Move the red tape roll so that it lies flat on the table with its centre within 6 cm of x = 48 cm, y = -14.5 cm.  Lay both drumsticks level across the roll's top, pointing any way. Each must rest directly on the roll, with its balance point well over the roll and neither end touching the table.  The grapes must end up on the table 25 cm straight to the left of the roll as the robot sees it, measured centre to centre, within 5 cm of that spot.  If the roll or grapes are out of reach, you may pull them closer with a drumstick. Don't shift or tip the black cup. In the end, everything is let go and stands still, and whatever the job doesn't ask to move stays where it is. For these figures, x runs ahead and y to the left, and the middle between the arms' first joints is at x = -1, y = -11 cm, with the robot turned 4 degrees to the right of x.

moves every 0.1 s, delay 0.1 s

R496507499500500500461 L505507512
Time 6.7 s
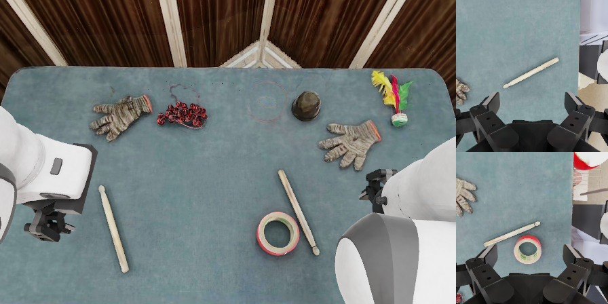C567 R564640270503600502495502400085e554557150 L436640278499600499493499400085e431556161

R492515499500500500461 L510514524500499500500
R491517498500500500465 L512517528
R487524498500500501474 L517522535
R484529497499501501484 L520524539498498500500
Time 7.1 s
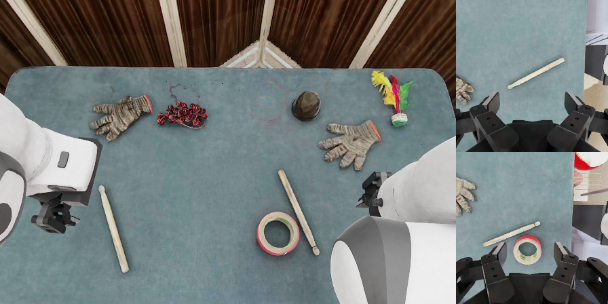C567 R563642270503600502496502400057e554557150 L437643283499600500493500400085e431554166

R482532497499501501494 L523525543499497499500
R481534497 L524526545499497499500
R481534498 L524527546498497499500
R481534498 L524527546498497499500
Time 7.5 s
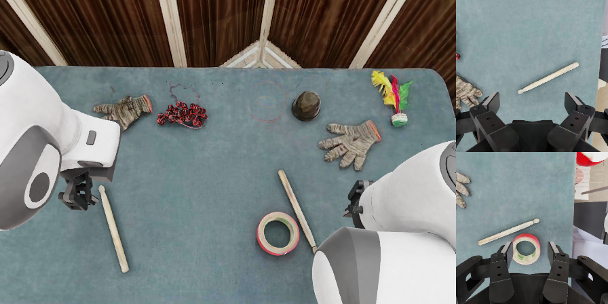C567 R560649269503600502497502400046e554557151 L442649294498600501494500400085e432550179

R481534498 L524528546498497499500
R481534497 L524528546499497498500
R481534497499502502500 L524528546499497498500
R481534497499502502500 L524528546499497499500
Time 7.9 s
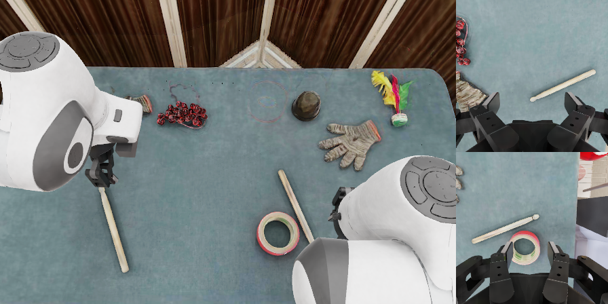C567 R556656268503600502497502400046e554556153 L446655304498600500496500400085e434548194

R482534497 L524528546499496499500
R482534497 L524528546499497499500
R482535497 L523528547499497499500
R481535496 L522529547499497500500
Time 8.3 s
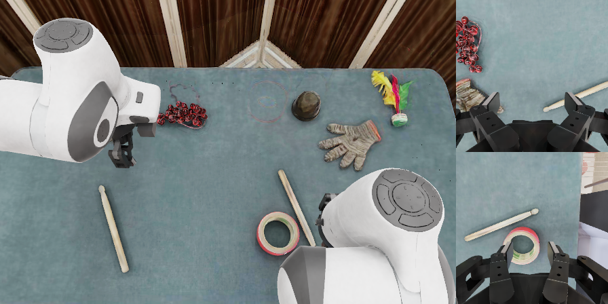C567 R551665268502600502497502400046e555554157 L452662318499600500498500400085e435550211

R481535496 L521529547499497500500
R481535496 L520529548
R481535496498502502500 L520530548
R482535496498502502500 L519529548500498501500
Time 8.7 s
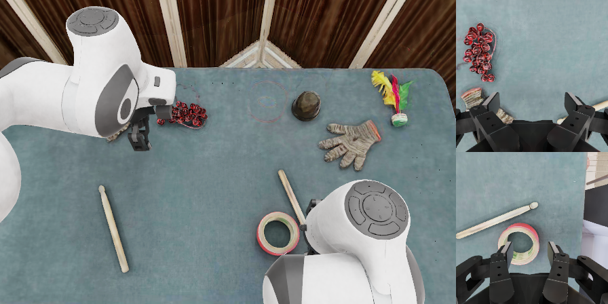C567 R547672267502600502497502400046e555552162 L457668328501600499500499400085e437553223

R482534496498502502500 L520530548
R482534496 L520530549500497502500
R482534496 L520530549500497502500
R483532496 L519529547
